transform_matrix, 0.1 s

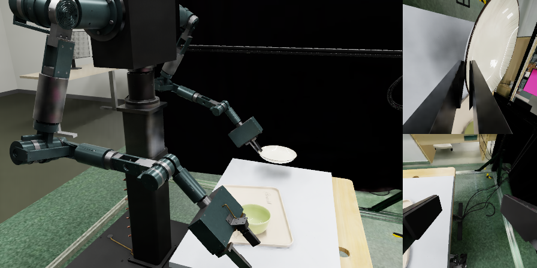R 586 -408 184, 71 1 -70, 0 -100 -2, 80. L 446 402 106, 66 0 -75, 75 0 66, 6. Base. Camera 692 -974 690, -35 87 -34, 93 37 0
right matrix: 0.700 -0.002 0.714 0.586 -0.012 -1.000 0.009 -0.408 0.714 -0.015 -0.700 0.184; gripper: 0.080
left matrix: 0.004 0.751 0.660 0.446 1.000 -0.005 -0.001 0.402 0.002 0.660 -0.751 0.106; gripper: 0.006
base: 0.000 0.000 0.000

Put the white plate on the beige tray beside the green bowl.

right matrix: 0.701 -0.001 0.713 0.586 -0.012 -1.000 0.010 -0.408 0.713 -0.015 -0.701 0.184
left matrix: 0.010 0.751 0.661 0.444 1.000 -0.006 -0.008 0.395 -0.002 0.661 -0.751 0.109; gripper: 0.000
